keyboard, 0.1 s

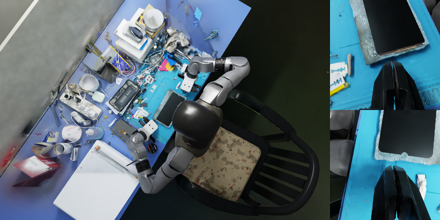R 107 1196 219, -24 79 -57, -92 1 40, 0. L -34 1195 58, 52 70 49, 68 0 -73, 0. Camera 1228, 1 99 11, 100 -1 0

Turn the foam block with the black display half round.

R> f2 L> f2 w1
